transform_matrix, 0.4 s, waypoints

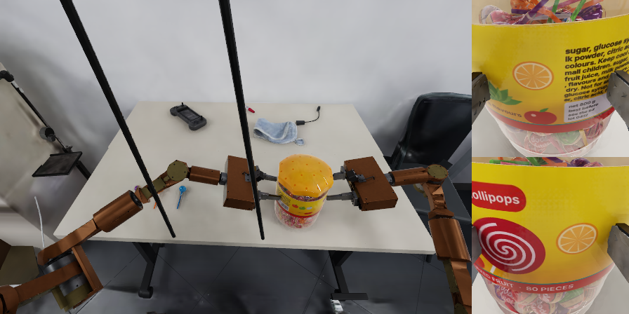R 530 -275 144, 2 97 -26, 100 -2 -2, 62. L 532 -116 141, 0 -96 -26, -100 0 0, 60. Base. Camera 122 0 679, 71 0 -70, 0 -100 0
right matrix: 0.025 1.000 0.018 0.530 0.256 -0.024 0.966 -0.275 0.966 -0.020 -0.256 0.144; gripper: 0.062
left matrix: -0.004 -1.000 -0.002 0.532 -0.264 0.003 -0.964 -0.116 0.964 -0.003 -0.264 0.141; gripper: 0.060
base: 0.000 0.000 0.000

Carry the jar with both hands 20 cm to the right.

right matrix: 0.011 1.000 0.017 0.529 0.244 -0.020 0.970 -0.276 0.970 -0.006 -0.244 0.132; gripper: 0.060
left matrix: -0.007 -1.000 -0.010 0.532 -0.248 0.011 -0.969 -0.117 0.969 -0.004 -0.248 0.128
